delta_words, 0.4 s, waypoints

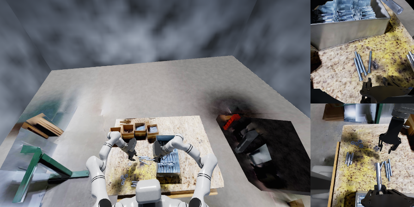R 2 1034 389, -43 90 -3, -8 0 100, 14. L -171 1139 444, 38 92 -10, -27 0 -96, 36. Camera 1224, 0 72 69, 100 0 0

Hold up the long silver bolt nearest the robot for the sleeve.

R right 28 up 10 away 45 cw 1 tipleft 4 close 14 L right 21 down 20 away 3 cw 1 tipleft 1 open 1
